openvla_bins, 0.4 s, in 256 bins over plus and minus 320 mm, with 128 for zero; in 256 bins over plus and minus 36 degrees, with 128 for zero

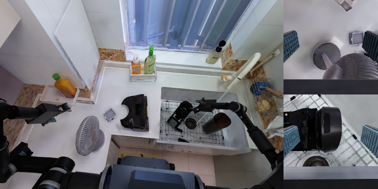R 426 90 1249, -42 5 90, 68 -64 35, 84. L -424 109 803, 3 16 99, 82 -57 7, 84. Camera 1082, 1 -45 -89

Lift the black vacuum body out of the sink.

127 128 130 130 128 127 224 128 128 128 128 128 128 255
